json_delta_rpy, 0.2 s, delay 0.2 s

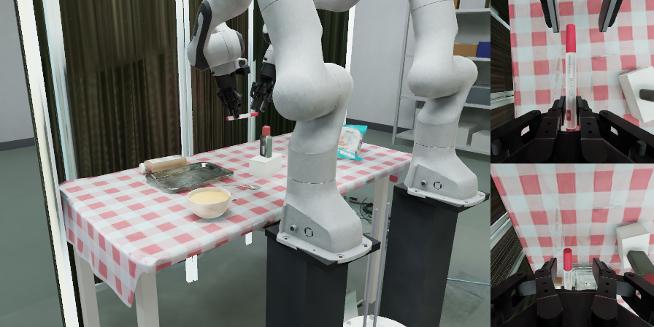R 594 -51 195, -1 43 -90, -100 -5 -1, 46. L 601 56 178, 1 -26 -97, -100 -3 0, 14. Camera -651 904 468, 77 -56 -30, -58 -81 0

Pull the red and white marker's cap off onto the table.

{"right": {"position": {"x": 0.0, "y": 1.9, "z": -4.9}, "grip": 0.55}, "left": {"position": {"x": -0.1, "y": -0.3, "z": -0.1}, "grip": 0.00}}
